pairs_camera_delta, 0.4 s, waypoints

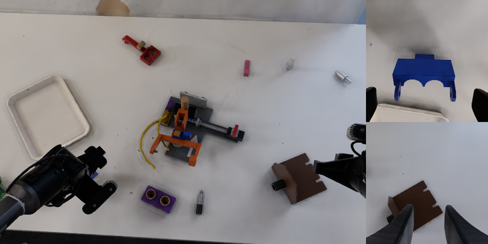R 325 77 654, 12 -17 98, 99 13 -10, 30. L -250 134 798, -18 24 95, -69 66 -30, 95. Camera 873, -2 -43 -90

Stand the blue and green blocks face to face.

R: position x=+1 y=-1 z=-5 rotation rx=+1.5 ry=+0.2 rz=+0.1 | L: position x=+0 y=+6 z=+16 rotation rx=+0.1 ry=+0.4 rz=+0.1 grip=+1
